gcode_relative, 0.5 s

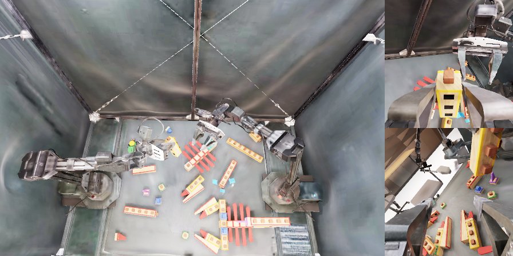R 147 -21 288, -77 61 -18, 58 58 -57, 54. L 145 100 322, 59 -68 -43, -46 -73 51, 31. Camera -220 17 1235, 43 -1 -90, 2 -100 2

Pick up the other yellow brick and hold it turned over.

T1 G91 G1 X8.4 Y42.9 Z-29.1 A8.0 B4.8 C-0.4 S53.7
T2 G91 G1 X-7.2 Y0.4 Z-19.5 A-2.5 B-1.2 C-1.9 S0.0
